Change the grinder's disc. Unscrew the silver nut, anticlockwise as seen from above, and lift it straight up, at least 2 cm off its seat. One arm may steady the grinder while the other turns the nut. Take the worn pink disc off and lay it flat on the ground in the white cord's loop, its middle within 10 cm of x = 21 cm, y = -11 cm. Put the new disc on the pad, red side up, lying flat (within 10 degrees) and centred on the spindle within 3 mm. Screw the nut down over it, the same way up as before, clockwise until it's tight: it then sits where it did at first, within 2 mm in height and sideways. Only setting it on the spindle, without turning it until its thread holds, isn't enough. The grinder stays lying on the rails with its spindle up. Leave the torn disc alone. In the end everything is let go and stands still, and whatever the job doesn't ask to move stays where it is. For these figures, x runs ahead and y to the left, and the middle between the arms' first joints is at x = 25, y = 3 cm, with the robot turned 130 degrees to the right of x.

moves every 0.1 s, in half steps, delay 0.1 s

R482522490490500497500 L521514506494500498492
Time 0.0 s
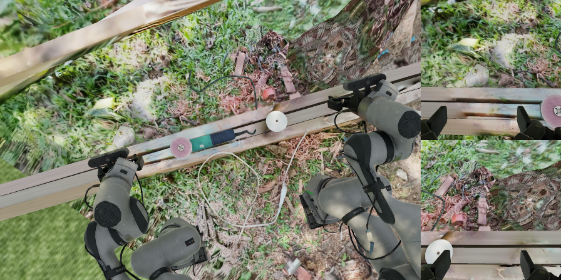C584 R617779322488588546596500527089e646731174 L422782265486588545596501528089e484731128

R464546481483500495500 L540528512489500497492
R452556479479500494500 L553536518485500495494
R455552482479500494500 L547532516487500496492
R460550480478500496500 L548528514487500496492
R456550481478500496500 L550530515487498496494
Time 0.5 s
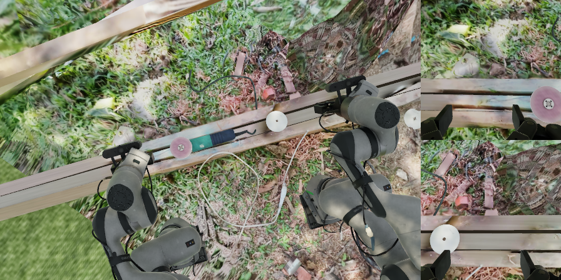C584 R608792317492595531596499527089e645724181 L432790268489593535596501528076e482726132

R456550481478500496500 L549532517487498496492
R456550481479500494500 L547532516487500496492
R458548481479500494500 L547530516487500496494
R458550479479500494500 L549530517487500496492
R456550479478500496500 L549530517487500496492
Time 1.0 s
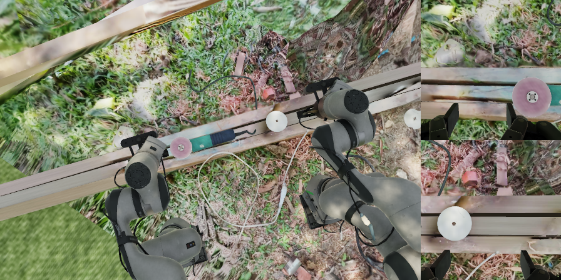C584 R597806311497599512596499528089e642714194 L445799271492597523596502528065e479719140

R456550481478500496500 L548530514487500496492
R456548481479500494500 L548530514487500496492
R456548481479500494500 L549532517487498496492
R454550480481500494500 L549532517487498496494
R458552481481500494500 L545534516487500496493
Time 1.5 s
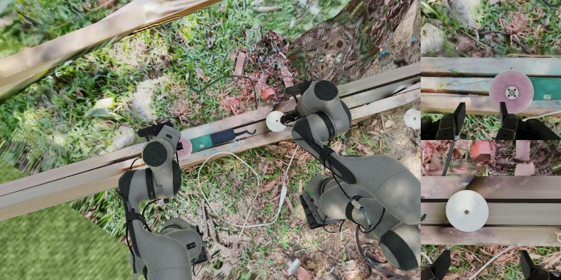C584 R586820305503600492596499528089e635707212 L458807275495599510596502528048e475712152

R457552483481500494500 L542534515487500496493
R460546486480500496500 L536534513489500497495
R473528492488500498500 L524520509494500498500
R487524496 L513520506
R493526494498500499500 L508524502498498499500
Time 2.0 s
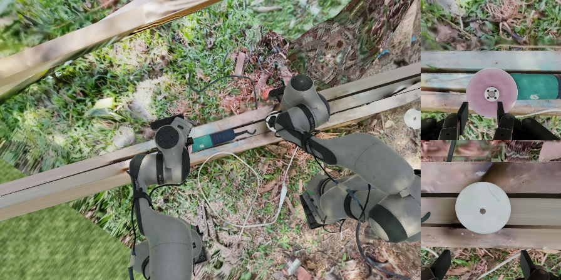C584 R578831302507597478596500529089e627704229 L466815278497600501596502527041e473707164

R493534494 L508530502
R492530500 L507522504
R494520500498502499500 L505514504
R495514496 L504512501
R494516498 L504514501
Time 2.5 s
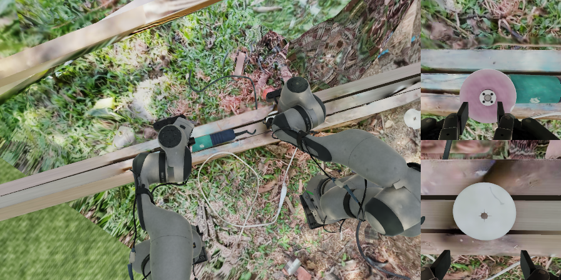C584 R577837301507597476596500528089e625704233 L468821278497600500596502528041e472706168

R494516500 L504514501499500498500
R494516498 L504514501
R496514499 L503512503
R496508499 L503506503
R498502499
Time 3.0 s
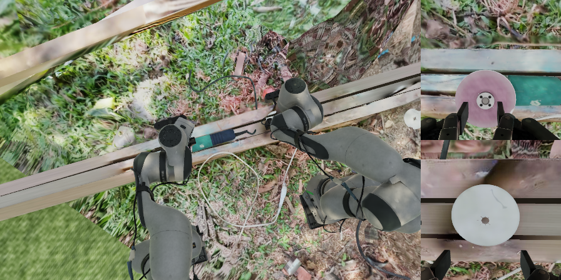C584 R577841301508597476596500528089e623704236 L468824278498600499596502528041e472706170

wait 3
R499506498 L500506500
R499512498 L499512502
R499518498 L501516502
R499518498 L501514502
R499516498 L500512500
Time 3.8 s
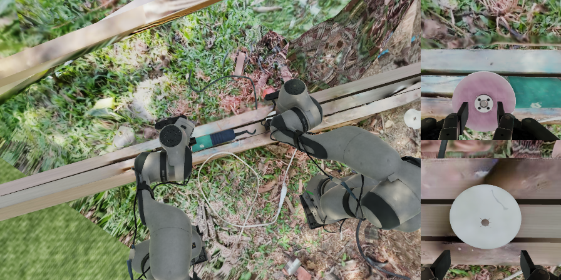C584 R576843300507597476596500528089e622704237 L469826278499600500596501528041e472705172

R501514498 L498512499
R499516498 L499512502
R498516499 L499508502
R498514499 L499506502
R500514500 L498504501
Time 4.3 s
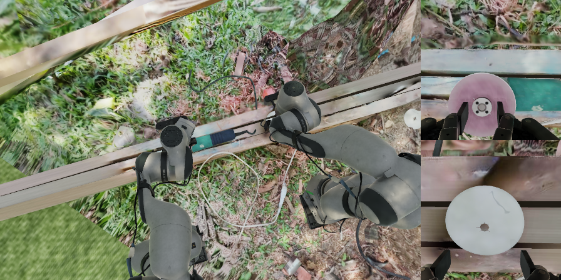C584 R577847300507597476596500528089e621704240 L469828278499600500596501528041e471705173

R500514500 L498506501
R500514500 L498504499
R498508501 L498504499
L498504499
L498506501
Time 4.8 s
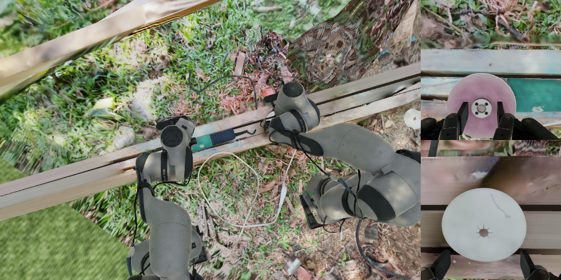C584 R577849300507597476596500528089e620704242 L469829278499600500596501528041e471705174

L498508501
L498506501
R500500500 L500500500
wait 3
R500504500 L498496499498500499500
R501506498 L496494501496500501500
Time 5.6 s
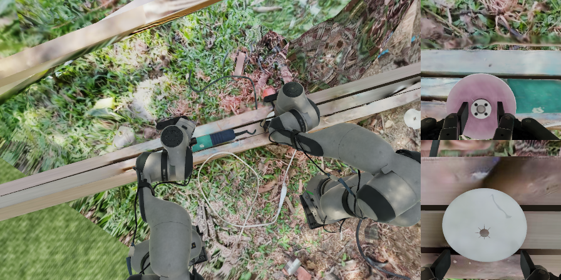C584 R576849300507597476596500528089e620704242 L469829279499600500596501528041e471705174

R500506500 L496494501
R500504500 L497498503
R500504500
R500504500
R500506500
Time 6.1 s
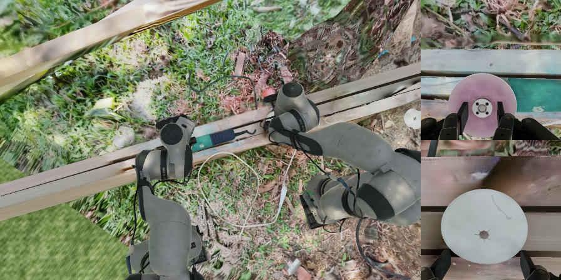C584 R576850300507597476596500528089e620705243 L469829279499600498596502528041e471705175

R500504500
R501504498
R501504498
R500500500
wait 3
R499502504
R497502510
R498502508
R501502504
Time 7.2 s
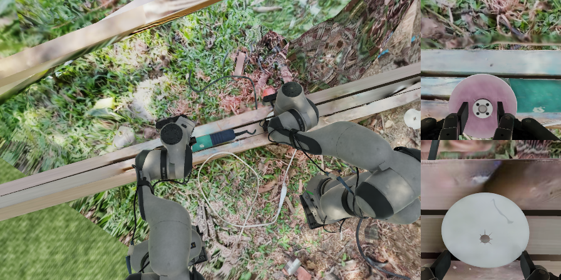C584 R576851301507597476596500528089e619705244 L469829279498600498596502528041e471705175

R504500501498500499488 L501500498500500500460
R504500501498500499488 L501500498500500500460
R504502501498500499491 L501500498500500500463
R502502499500500500492 L501500498500500500472
R502502501500500500492 L501500498500500500474
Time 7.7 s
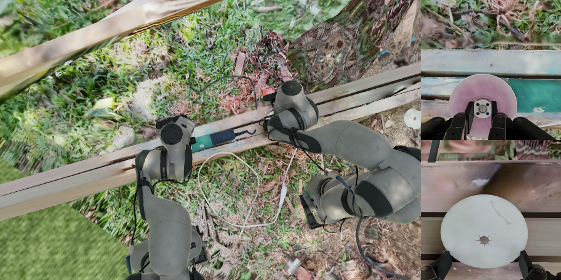C584 R576851301507597475596500528086e619705244 L469829279498600498596502528026e471705175

L501500498500500500474
L501500498500500500474
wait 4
R502494499 L500500500500466500490
R502486499 L500500500500432500490
R502480494 L500500500501412502490
R503480490 L501500502501400502490
R503484484 L502500501501398502490
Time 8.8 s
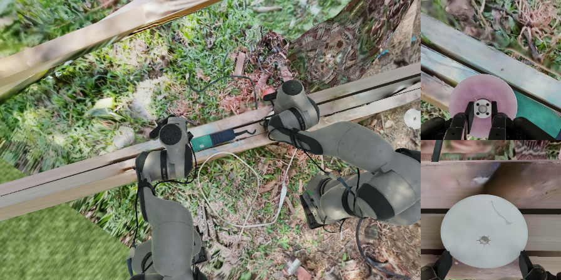C584 R576848301507597476596500528086e620704242 L469829279499600498567502574026e474705175

R502488480 L500498500499398502490
R502492471 L500498500499408502490
R501496467 L501498502501420502490
R502500465 L499494502501442502490
R501498469 L500492500499460502490
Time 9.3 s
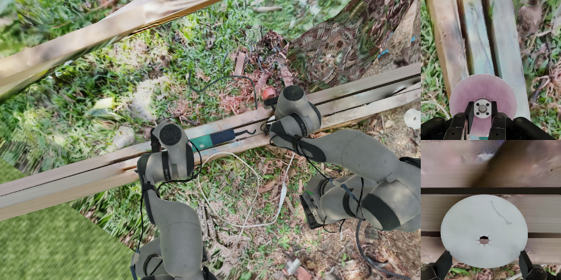C584 R576846295508597475596500528086e623704236 L469828279499600498487502599026e479706174

R503500470 L499486502500480500490
R503500470 L501480502
R502500480 L501484502
R500500487 L501482502
R500500492 L501482504
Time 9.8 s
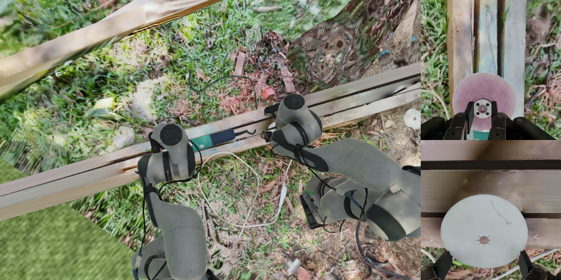C584 R577846288507597475596500528086e625704231 L469825278498600498474502597026e482707172

R501500490 L501480504
R501498490 L501482502
R501498490 L499484502
R501500490 L499482502
R501500490 L499484502
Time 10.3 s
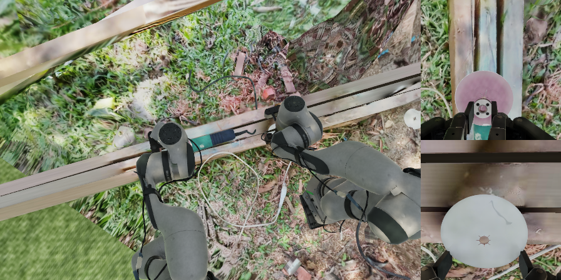C584 R577846286507597475596500528086e626704229 L469821279499600498474502597026e482708170

R500500494 L501490502
L499496502
hold
hold
hold
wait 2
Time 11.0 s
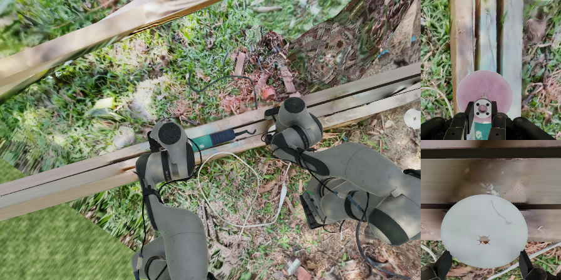C584 R577846285507597475596500528086e626704229 L469820279499600498474502597026e483708169

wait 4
R500506500
R500512500
R501512498
R500512500
R500512500
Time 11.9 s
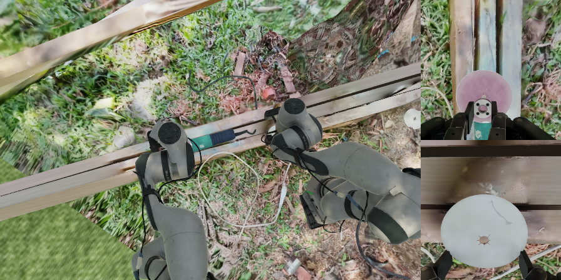C584 R577848285507597476596500528086e625704230 L469820279499600498475502597026e483708169

R500514500
R498512499
R498504501500498500514
hold
hold
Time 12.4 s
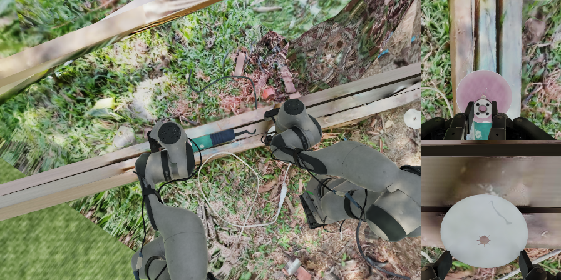C584 R577850285507597476596500528087e624704231 L469820279499600498475502597026e483708169

hold
hold
hold
hold
hold
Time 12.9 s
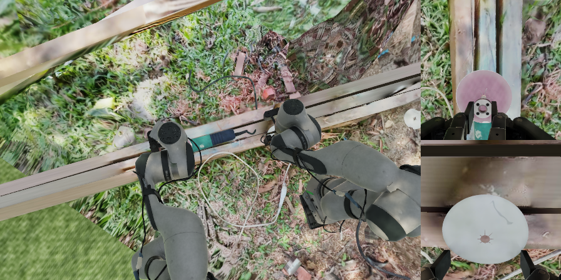C584 R577850285507597476596500528089e625704231 L469820279499600498475502597026e483708169

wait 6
R498474499 L477476493
R496446499502498501500 L452452486
R482428499509490505500 L435458479
R470434495515482506500 L440484478
R467454490513482506500 L453504484
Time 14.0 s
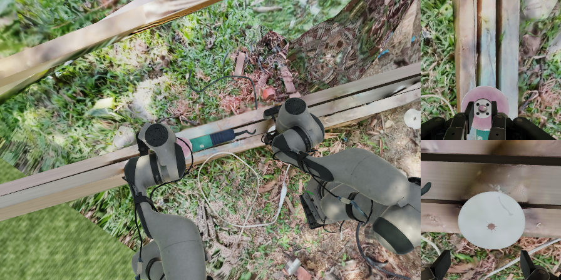C584 R574839286506598480594501534089e630704222 L459813276499600498474502597026e484709165

R466454494513482506500 L448498486
R463448497515480506500 L443494483
R464452495513482506500 L447496482502500499490
R461462492511478505500 L447496482
R451466498509474505500 L443496483
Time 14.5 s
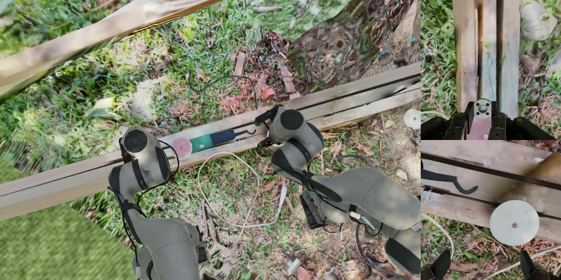C584 R564827285503600494586500551089e637706212 L446812272500600498474502597026e484709165

R451470496507480504500 L446498484
R447480495503478503500 L449498483
R442490497503472503500 L446498484
R442492497504478501500 L448498485
R443496495502478501500 L448498486
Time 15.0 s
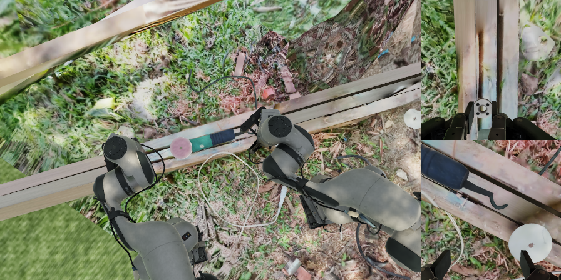C584 R550821284500600500572500569089e635706215 L431811268500600499474501597026e483709166

R439496496500474500500 L446498486
R439498496500478500500 L446496486502500499490
R440500499500478500500 L475500494
R436498498500472500500
R440498492500476500500 L506500502
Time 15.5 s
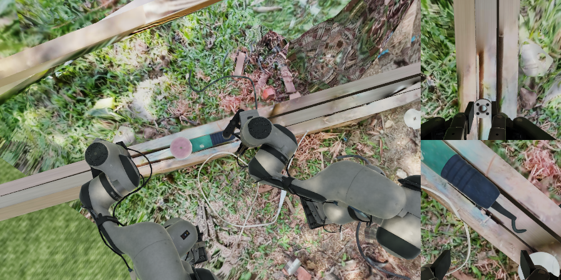C584 R535820284500600501555499584089e627704224 L421811265501600499474501597026e481708168

R441500495498478499500
R440498497500474500500
R439496494500476500500
R439498494500476500500
R439496496500472500500
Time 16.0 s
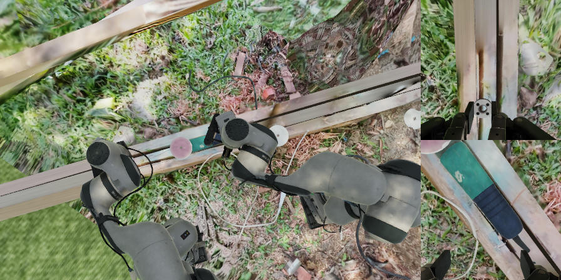C584 R519820283500600501534499594089e616704234 L421811265500600499474501597026e481708168

R441496495498478499500
R441500495499478498500
R437498496500472500500
R440496492500476500500
R442496493500478500500
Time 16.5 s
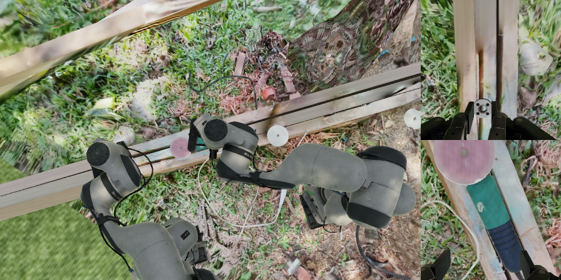C584 R502820282500600500511500599089e606707243 L421811265500600500474500597026e482708168

R439496496501474498500
R440498492498476499500
R441498495498476499500
R444494498500476500500
R446496492501480498500
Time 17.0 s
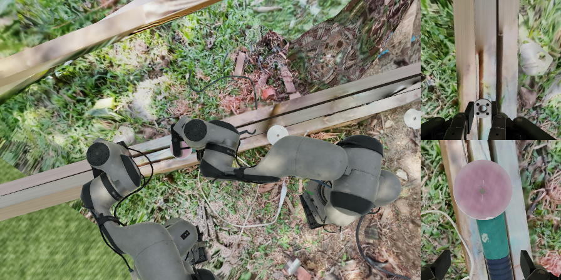C584 R487819282500600500488500599089e597712250 L421811265500600500474500597026e482708168

R467498492501486498500
R480508498500492500500
R485514495500492500500
R481520494500492500500
R483518495
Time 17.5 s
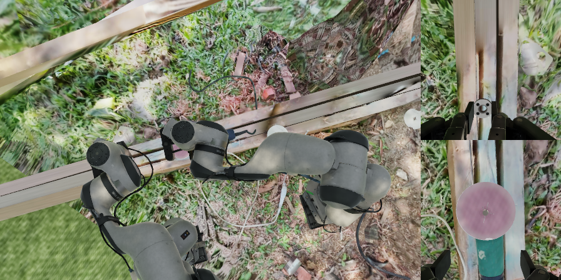C584 R480822282501600500477500597089e590716254 L421811265500600500474500597026e482708168

R487510496499496502500
R489506495499494502500
R487508494
R487510496500496500500
R489510497
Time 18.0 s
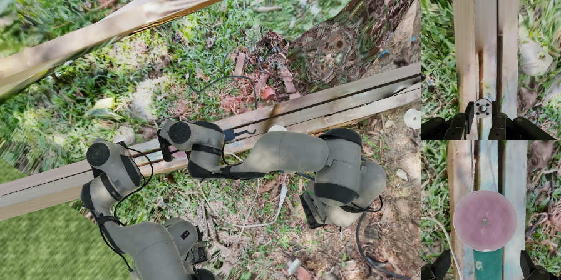C584 R477825282500600500473500596089e588718255 L421811265500600500474500597026e482708168

R493504496
R497498495
R497496495
R499498496
R499498496
R499498496
R499498496
R499498496
R499498498
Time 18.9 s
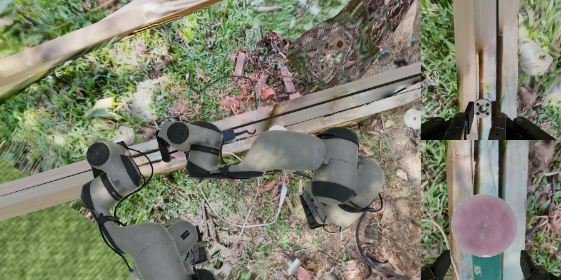C584 R476826281500600500472500596089e586719256 L421811265500600500474500597026e482708168

hold
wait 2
R499516498
R497534495
R497538497
R498526501
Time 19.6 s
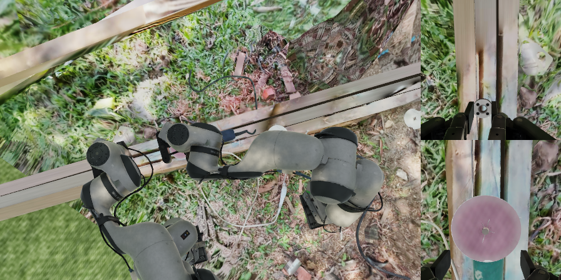C584 R476830280500600500472500596089e585720257 L421811265500600500474500597026e482708168

R499512502
R500516500
R498514499
R498506501
R498498499500498500469
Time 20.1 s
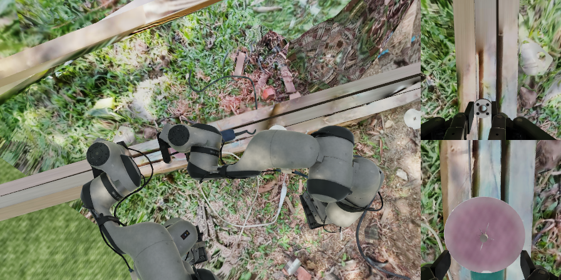C584 R476834281500600500472500596089e584721258 L421811265500600500474500597026e482708168

R500498500500498500469
R502500499500500500472
R502500501500500500474
R502500501500500500474
R500500500500500500474
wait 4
R500496500
R500492500
R500486500
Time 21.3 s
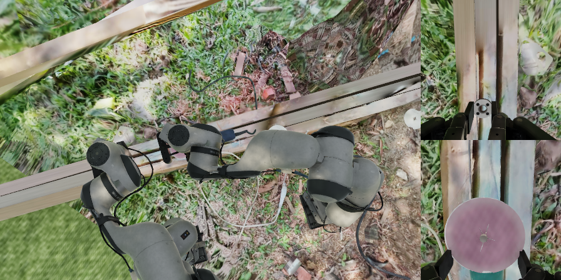C584 R475834281500600500472500596084e584721257 L421811265500600500474500597026e482708168

R502484499
R501470498
R501458496
R501468498
R503492497
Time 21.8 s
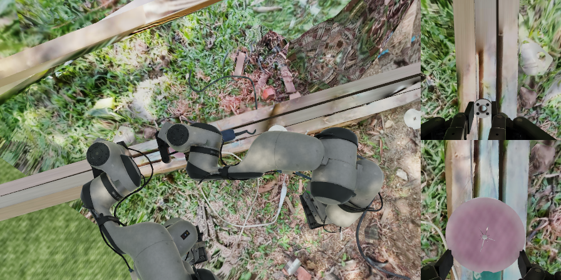C584 R475827281500600501472499596083e586720256 L421811265500600500474500597026e482708168

R501508498
R498504499
hold
hold
hold
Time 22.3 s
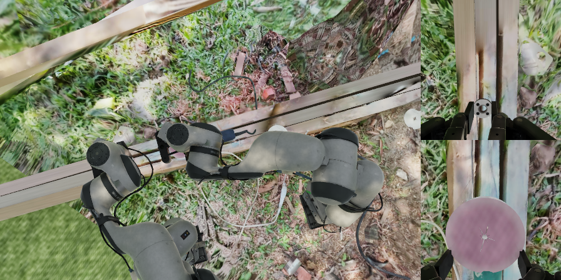C584 R475827281500600501472499596083e587719255 L421811265500600500474500597026e482708168

hold
R514490473
R528482448
R535478438
R543494452
R553514464
R558520465
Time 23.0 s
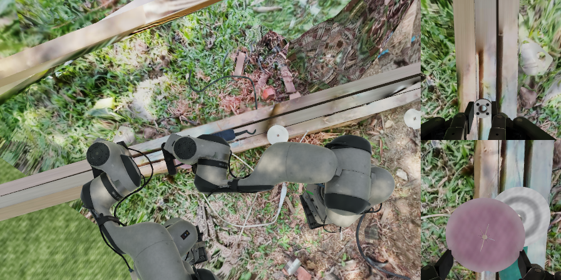C584 R484824269501600500472500596083e593713249 L421811265500600500474500597026e482708168

R556512460
R556510460
R557514463
R557514463
R557512463
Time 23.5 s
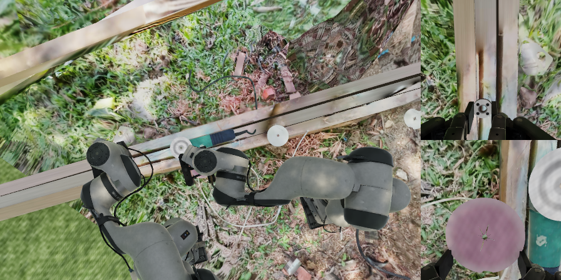C584 R499828259500600500472500596083e604708240 L421811265500600500474500597026e482708168

R557512463
R555516462
R556516460
R555516462
R552524465
